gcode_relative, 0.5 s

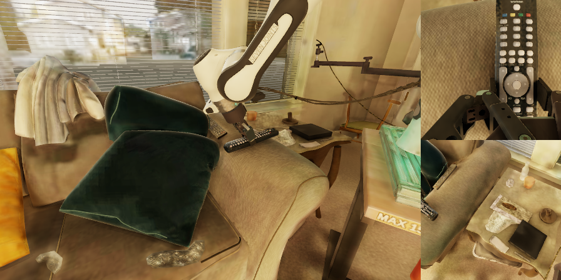R 492 127 142, -28 -45 -85, -80 60 -5, 49. Camera 224 786 462, 51 -75 -42, -83 -56 0

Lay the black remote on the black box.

G91 G1 X-0.1 Y-11.7 Z31.8 A0.6 B-0.4 C0.5 S8.8
